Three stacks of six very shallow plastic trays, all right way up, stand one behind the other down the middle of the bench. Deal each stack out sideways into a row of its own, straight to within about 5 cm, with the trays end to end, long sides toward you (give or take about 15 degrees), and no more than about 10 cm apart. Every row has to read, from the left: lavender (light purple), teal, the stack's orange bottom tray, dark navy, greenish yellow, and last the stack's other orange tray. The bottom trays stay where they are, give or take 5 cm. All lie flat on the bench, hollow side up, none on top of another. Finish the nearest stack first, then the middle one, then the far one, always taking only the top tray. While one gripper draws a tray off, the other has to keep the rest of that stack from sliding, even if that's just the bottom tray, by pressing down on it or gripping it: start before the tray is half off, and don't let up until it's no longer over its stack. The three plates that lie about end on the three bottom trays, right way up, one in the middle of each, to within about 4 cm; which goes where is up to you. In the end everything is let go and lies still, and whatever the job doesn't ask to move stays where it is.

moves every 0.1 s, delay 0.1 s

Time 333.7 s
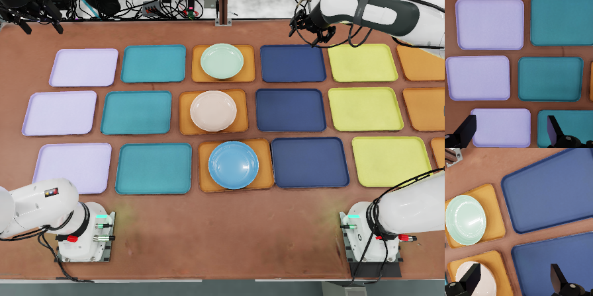C568 R576686428476597510594526477089e626598309 L369654403500600500600500502088e375592284

R591410453496487488500
R589421456496487488500
R587431460496487488500
R583456464496487489500
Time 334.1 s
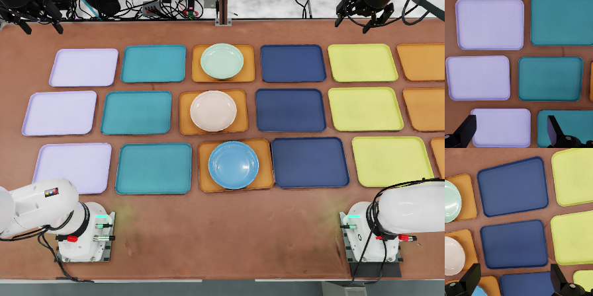C568 R606660413489599505599511489089e630593293 L369654403500600500600500502088e375592284

R578475467496488490500
R561491474496490492500
R546498479497492494500
R524502485498494497500
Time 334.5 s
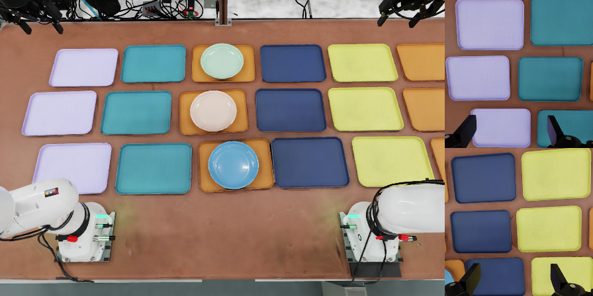C568 R629653406499600502600501498089e632592287 L369654403500600500600500502088e375592284

R510503488498496499500
R502501490
R499500492
R499500492
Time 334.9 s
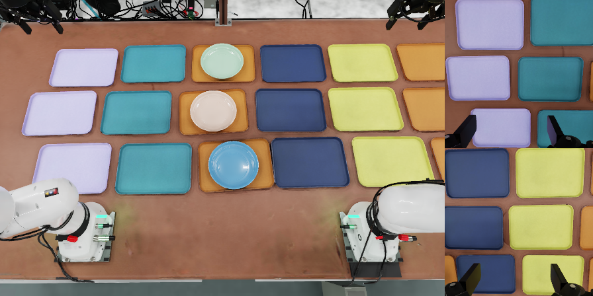C568 R631654405500600501600500500089e632592286 L369654403500600500600500502088e375592284

R499499493
R499499494
R499499495
R499500497
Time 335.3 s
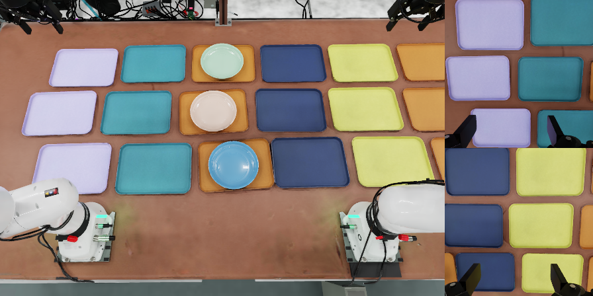C568 R631653403500600500600500501089e632592285 L369654403500600500600500502088e375592284

hold
hold
hold
hold
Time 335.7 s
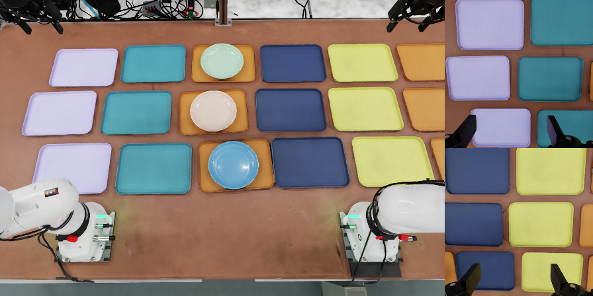C568 R631653403500600500600500502089e632592284 L369654403500600500600500502088e375592284

R499500502
R499500502
R499500502
hold
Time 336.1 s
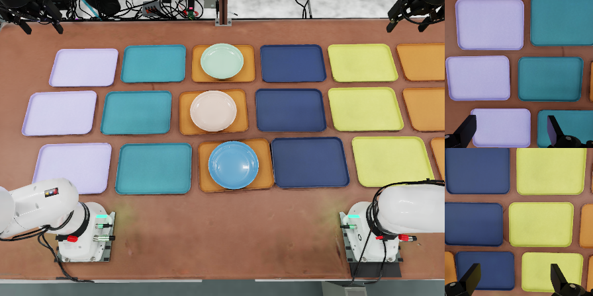C568 R631653403500600500600500502089e632592284 L369654403500600500600500502088e375592284

hold
hold
hold
hold
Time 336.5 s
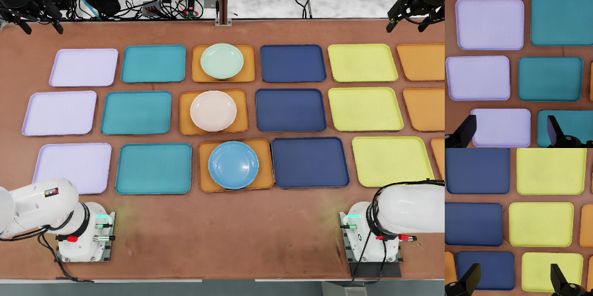C568 R631653403500600500600500502089e632592284 L369654403500600500600500502088e375592284

hold
hold
hold
hold
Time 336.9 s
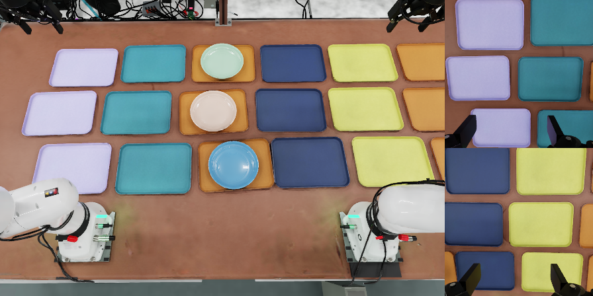C568 R631653403500600500600500502089e632592284 L369654403500600500600500502088e375592284

hold
hold
hold
hold
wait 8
done
